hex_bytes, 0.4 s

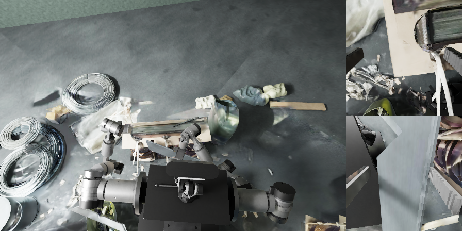R 61 1192 348, -2 100 -5, 33 6 94, 66. L -316 1129 493, 2 96 26, 100 -1 -6, 92. Camera 1255, 1 88 48, 100 -1 0

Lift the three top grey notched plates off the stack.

7F681180980080080048C800800800800800800000
